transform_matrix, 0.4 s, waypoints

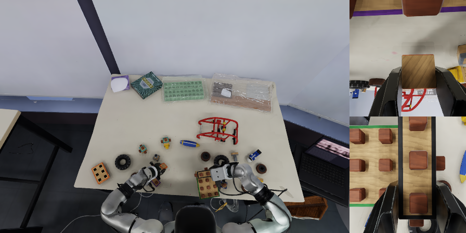R 255 -103 139, 10 60 -80, 95 18 25, 31. L 294 138 34, 46 -45 -77, 71 70 1, 31. Camera 71 60 1021, 48 2 -88, 4 -100 0
right matrix: -0.292 0.951 0.102 0.255 0.783 0.177 0.596 -0.103 0.549 0.254 -0.796 0.139; gripper: 0.031
left matrix: -0.532 0.713 0.455 0.294 0.552 0.701 -0.452 0.138 -0.642 0.010 -0.767 0.034; gripper: 0.031

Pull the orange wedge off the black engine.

right matrix: -0.099 0.994 0.048 0.315 0.847 0.059 0.528 -0.044 0.522 0.093 -0.848 0.087; gripper: 0.017
left matrix: -0.533 0.717 0.450 0.292 0.555 0.697 -0.453 0.139 -0.639 0.008 -0.770 0.020; gripper: 0.018
